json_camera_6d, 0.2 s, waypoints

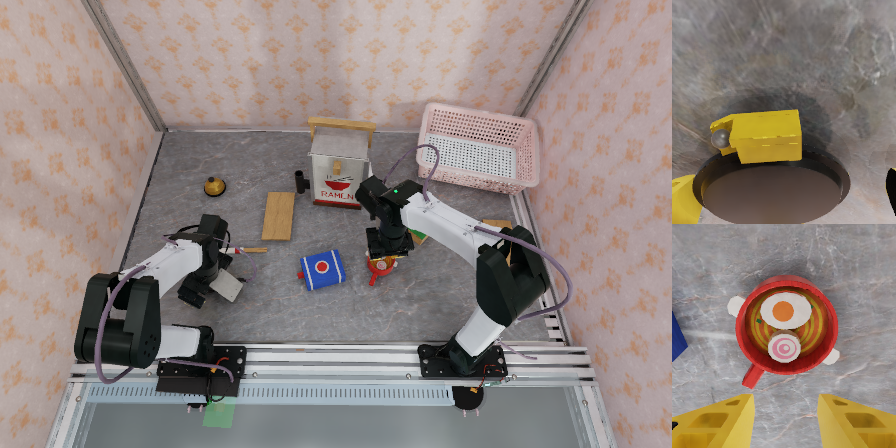R 121 76 922, -1 50 87, 99 -9 6, 32. L -334 153 969, -26 43 87, -39 77 -50, 91. Camera 939, 1 -50 -86
{"right": {"position": [0.121, 0.076, 0.922], "rotation": [-0.112, -0.861, 0.495, 0.994, -0.093, 0.063], "gripper": 0.032}, "left": {"position": [-0.334, 0.153, 0.969], "rotation": [0.882, 0.469, 0.029, -0.394, 0.771, -0.501], "gripper": 0.091}}

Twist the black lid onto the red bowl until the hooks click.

{"right": {"position": [0.121, 0.076, 0.922], "rotation": [-0.112, -0.861, 0.495, 0.994, -0.093, 0.063], "gripper": 0.031}, "left": {"position": [-0.331, 0.146, 0.975], "rotation": [0.884, 0.466, 0.028, -0.401, 0.788, -0.466], "gripper": 0.092}}
